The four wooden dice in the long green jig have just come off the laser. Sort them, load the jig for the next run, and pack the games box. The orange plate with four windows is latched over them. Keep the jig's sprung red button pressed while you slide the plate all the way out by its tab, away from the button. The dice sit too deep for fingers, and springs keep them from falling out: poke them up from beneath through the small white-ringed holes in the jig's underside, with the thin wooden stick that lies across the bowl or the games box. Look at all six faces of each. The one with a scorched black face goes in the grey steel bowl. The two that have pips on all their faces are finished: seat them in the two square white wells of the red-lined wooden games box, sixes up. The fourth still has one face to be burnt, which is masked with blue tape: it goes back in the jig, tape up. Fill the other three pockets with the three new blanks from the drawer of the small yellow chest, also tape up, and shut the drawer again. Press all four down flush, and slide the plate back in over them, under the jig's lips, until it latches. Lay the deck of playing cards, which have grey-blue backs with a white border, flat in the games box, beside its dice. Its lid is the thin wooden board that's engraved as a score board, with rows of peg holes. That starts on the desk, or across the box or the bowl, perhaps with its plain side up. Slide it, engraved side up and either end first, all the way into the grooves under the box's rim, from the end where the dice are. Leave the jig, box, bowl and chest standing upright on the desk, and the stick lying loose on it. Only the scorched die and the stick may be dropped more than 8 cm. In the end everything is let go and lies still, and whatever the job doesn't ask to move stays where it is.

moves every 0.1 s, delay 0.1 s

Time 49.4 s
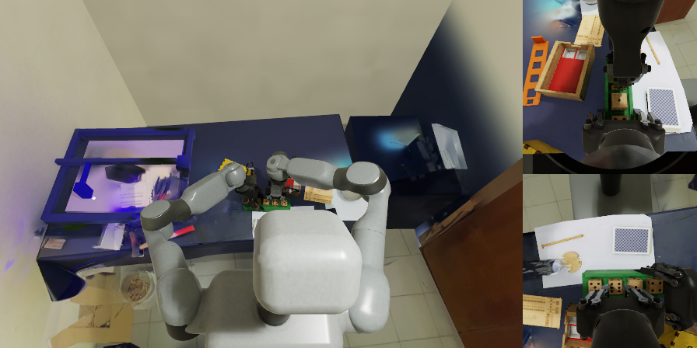C560 R515826396500600500400500506027e582702354 L503835398546589497495500400054e415740337

R500500501500500500473
hold
hold
R500489500
R500479500
R499469500505497505490e525485491
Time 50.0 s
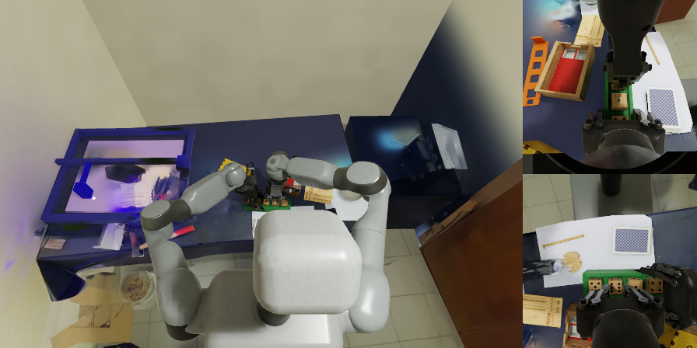C560 R516824396500600500400500506027e584701353 L503835398546589497495500400054e415740337

R499465500509494509490e541483483
R503470496515490516490 L499501500500500500521
R504476495520486520490 L499501500500500500521
R508481488519486521490 L499489500500500500519
R509483488519486522490 L500477500500500500506
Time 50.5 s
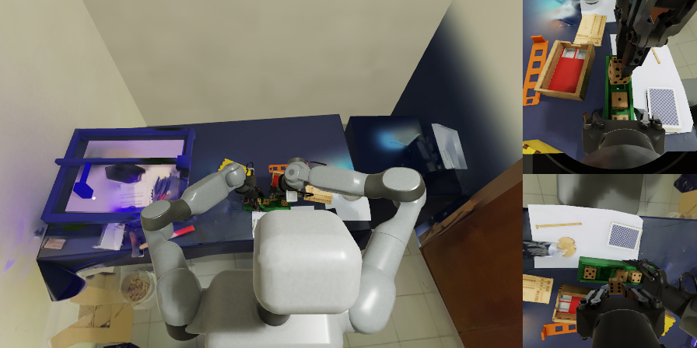C560 R513811396473594521404477484027e606697343 L503835398546589497495499400071e414740337

R509485489519486522490 L495461499501497499500
R512488488519487521490 L491452498501494498500
R511487489519487521490 L471458492503486495500
R511489489519487521490 L456467486504478493500
R511490491519487520490 L447478478502476494500
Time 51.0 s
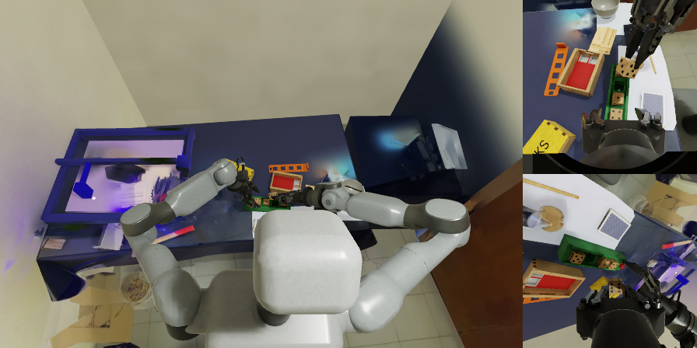C560 R513800393431562536430454445027e630705322 L494818397548587508512502401074e401735329

R511492492518487519490 L458478478502479493500
R510494494516489517490 L469479483503484494471
R508497495514490515490 L472485487502487496471
R504500497507494508490 L489489492501494497479e486489483
R502504501 L498495496500498499495e495491497
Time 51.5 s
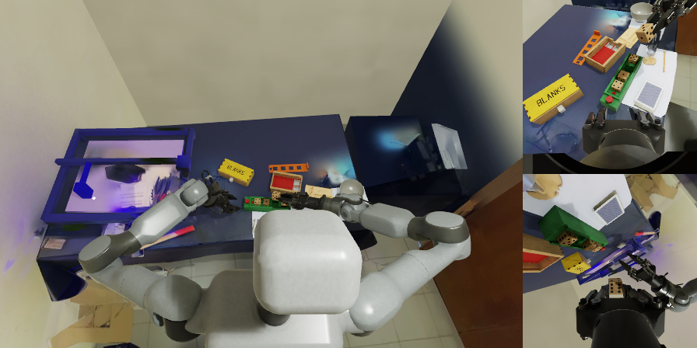C560 R516794389409525532460455420027e634713316 L474811388550582527544503410048e381734304

L503496499
L501497499
L501497500
L501498500
L501498500
L501497500
L501497500
L501497500
L501497500
L501497500
hold
